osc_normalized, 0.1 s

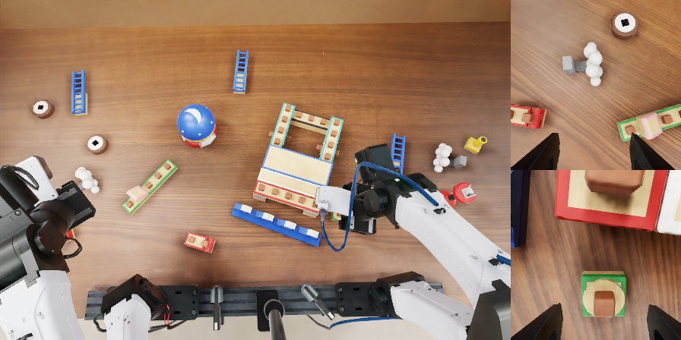R 188 -186 35, 3 17 -99, 98 -18 0, 55. L 195 377 190, 48 30 -82, 53 -85 0, 43. Camera 61 29 780, 30 -1 -95, -2 -100 0

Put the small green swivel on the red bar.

[-0.003, 0.003, -0.018, -0.001, 0.004, 0.000, -0.20, 0.000, 0.000, 0.000, 0.000, 0.000, 0.000, 0.06]
